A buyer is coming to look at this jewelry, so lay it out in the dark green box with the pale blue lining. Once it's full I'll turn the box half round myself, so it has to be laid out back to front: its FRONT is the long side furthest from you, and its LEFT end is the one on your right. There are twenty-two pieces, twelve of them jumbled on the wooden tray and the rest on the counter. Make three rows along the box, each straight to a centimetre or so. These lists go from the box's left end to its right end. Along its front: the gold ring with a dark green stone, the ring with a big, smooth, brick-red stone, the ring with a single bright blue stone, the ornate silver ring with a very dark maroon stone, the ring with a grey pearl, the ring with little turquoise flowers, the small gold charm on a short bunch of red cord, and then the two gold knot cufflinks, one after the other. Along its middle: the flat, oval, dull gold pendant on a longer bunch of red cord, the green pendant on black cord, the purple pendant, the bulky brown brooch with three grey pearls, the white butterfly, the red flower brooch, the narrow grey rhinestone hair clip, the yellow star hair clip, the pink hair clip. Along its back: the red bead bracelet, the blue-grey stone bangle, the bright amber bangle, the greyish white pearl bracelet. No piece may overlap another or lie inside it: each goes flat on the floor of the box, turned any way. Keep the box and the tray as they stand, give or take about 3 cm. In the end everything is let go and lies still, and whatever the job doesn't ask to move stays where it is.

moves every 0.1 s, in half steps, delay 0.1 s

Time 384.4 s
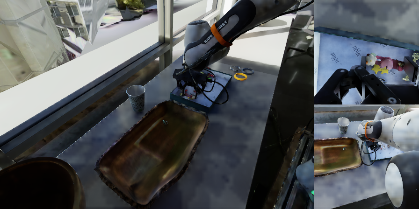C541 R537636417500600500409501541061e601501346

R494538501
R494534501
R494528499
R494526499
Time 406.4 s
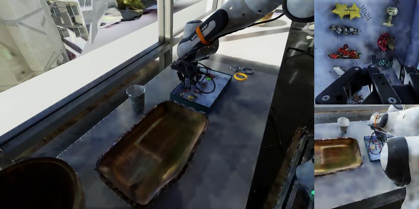C541 R539642447499600500416499555031e593514360

R504498501
R504500501
hold
hold
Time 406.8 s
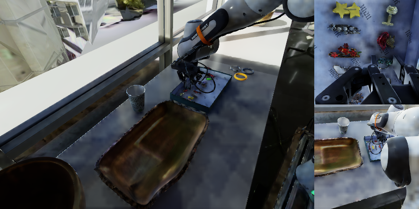C541 R539642447500600501416499555031e593513360

hold
R501476498
R501452498
R504432499
R504418501
R525428509
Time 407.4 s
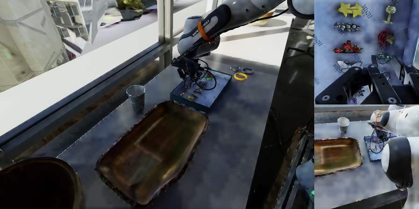C541 R540636447501600501416500555031e595512359

R542442515498498500500
R560462519
R569476521498494500500
R573484524499492502500
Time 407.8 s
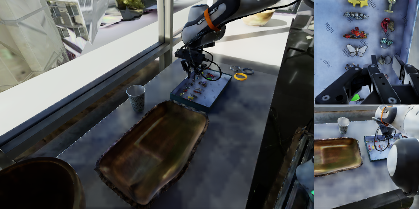C541 R546627449501600501417501556031e599507357

R575486524499492502500
R574488526499492502500
R571488525499492502500
R576490528499490502500
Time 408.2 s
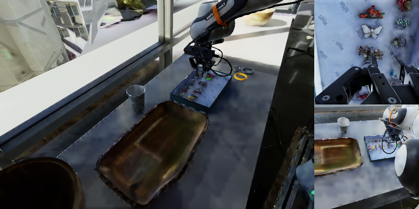C541 R557625453501600500416501555031e603505357

R583490530499490502500
R587492531500490502500
R567492524501492504500
R567494524501492504500
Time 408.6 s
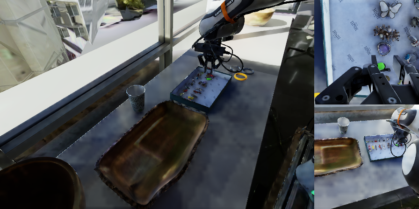C541 R570624458502600500415501553031e607504358

R568496527501492504500
R578498533501490504500
R562498529501492504500
R564500530501492504500
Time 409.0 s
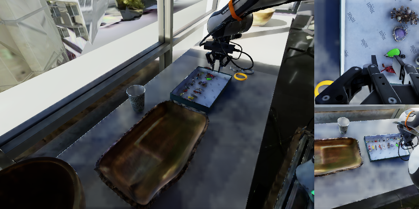C541 R583624462502600500414502551031e610503360

R567502532501492504500
R574504536501492506500
R559504532501492506500
R561508533501492506500
